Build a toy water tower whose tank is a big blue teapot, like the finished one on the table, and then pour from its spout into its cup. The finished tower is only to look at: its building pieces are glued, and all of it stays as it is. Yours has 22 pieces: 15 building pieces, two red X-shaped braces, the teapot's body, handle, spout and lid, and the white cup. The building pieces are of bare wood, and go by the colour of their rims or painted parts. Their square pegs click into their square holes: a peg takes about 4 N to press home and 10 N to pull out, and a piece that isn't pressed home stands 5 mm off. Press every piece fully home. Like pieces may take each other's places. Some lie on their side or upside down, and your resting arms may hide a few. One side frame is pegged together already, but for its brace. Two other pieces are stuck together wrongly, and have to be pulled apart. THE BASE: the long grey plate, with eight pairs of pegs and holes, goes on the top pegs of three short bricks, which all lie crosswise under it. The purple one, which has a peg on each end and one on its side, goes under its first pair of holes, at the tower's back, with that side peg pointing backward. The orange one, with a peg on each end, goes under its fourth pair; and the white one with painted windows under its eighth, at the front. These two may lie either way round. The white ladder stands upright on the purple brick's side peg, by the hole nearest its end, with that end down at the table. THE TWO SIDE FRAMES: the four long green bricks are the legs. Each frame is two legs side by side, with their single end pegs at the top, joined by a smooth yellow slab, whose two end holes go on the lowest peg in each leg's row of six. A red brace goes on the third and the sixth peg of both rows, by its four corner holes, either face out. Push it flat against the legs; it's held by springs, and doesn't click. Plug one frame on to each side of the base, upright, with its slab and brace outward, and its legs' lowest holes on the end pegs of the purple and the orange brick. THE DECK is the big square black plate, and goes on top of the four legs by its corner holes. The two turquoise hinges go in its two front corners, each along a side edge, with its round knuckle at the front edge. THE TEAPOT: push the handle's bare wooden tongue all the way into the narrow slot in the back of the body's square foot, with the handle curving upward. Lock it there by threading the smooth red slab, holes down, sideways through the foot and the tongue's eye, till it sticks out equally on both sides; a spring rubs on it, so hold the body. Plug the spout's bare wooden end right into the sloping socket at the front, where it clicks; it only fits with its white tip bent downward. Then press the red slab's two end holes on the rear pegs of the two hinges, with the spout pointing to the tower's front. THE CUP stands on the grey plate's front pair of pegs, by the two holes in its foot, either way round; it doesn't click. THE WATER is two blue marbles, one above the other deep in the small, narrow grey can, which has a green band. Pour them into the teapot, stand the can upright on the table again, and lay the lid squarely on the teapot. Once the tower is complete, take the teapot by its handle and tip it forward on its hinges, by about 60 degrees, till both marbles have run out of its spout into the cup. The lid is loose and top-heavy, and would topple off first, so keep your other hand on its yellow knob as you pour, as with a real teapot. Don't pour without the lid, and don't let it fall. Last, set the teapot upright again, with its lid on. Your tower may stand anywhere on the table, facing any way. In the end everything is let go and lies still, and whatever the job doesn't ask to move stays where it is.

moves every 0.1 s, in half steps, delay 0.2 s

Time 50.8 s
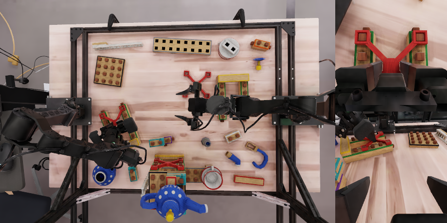C587 R499686257410543506507501600080 L433703241483587546594500535028

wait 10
L500500500500500500514
L500500500500500500514
L501498498500500500511
L501494498
